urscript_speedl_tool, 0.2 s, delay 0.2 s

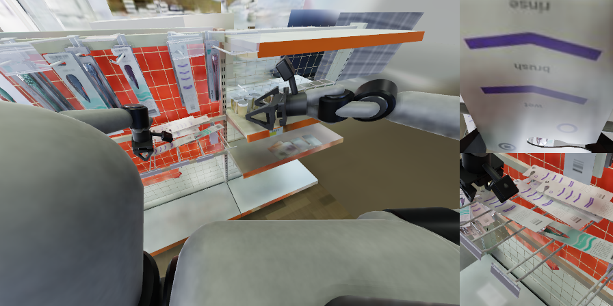R 71 200 372, -88 31 36, 38 0 92, 89. L -362 425 401, -27 96 -7, 41 5 -91, 51. Base. Camera 1222, 0 72 69, 100 0 0

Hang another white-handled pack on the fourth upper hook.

speedl(in_tool([0.000, 0.000, 0.000, 0.00, 0.00, 0.00]), a=5) # right
rq_move(3) # right
speedl(in_tool([0.000, 0.021, -0.002, 0.00, 0.00, 0.00]), a=5) # left
rq_move(124) # left
set_base([0.000, 0.000, 0.00])
